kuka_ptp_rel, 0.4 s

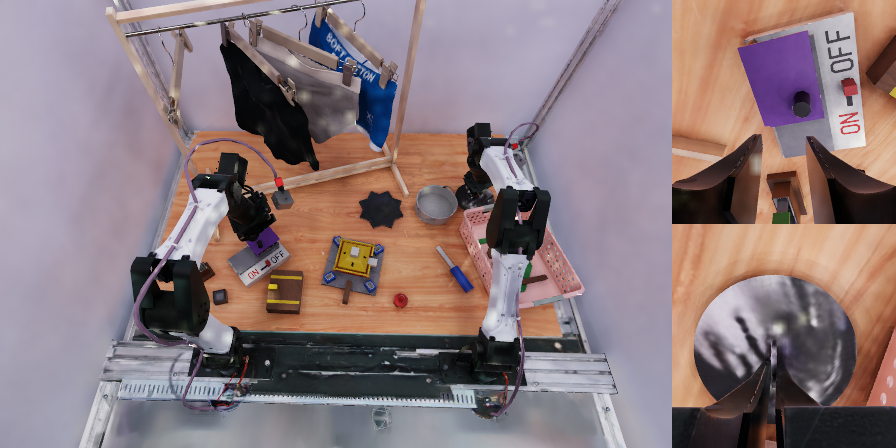R joints -2 136 118 -58 27 59, 500 -371 38, 19 -46 -87, -90 -43 2, 4. L joints -4 88 72 -60 15 58, 304 271 125, 22 -28 -94, -88 -47 -7, 31. Camera -165 40 956, 51 2 -86, 2 -100 -1

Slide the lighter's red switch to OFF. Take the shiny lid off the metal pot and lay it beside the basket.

R: PTP_REL {A1 0.01, A2 0.24, A3 -0.63, A4 0.72, A5 -0.03, A6 -0.11}
R: GRIP(0.0)
L: PTP_REL {A1 0.01, A2 -0.07, A3 -0.15, A4 0.08, A5 0.21, A6 -0.01}
L: GRIP(30.3)
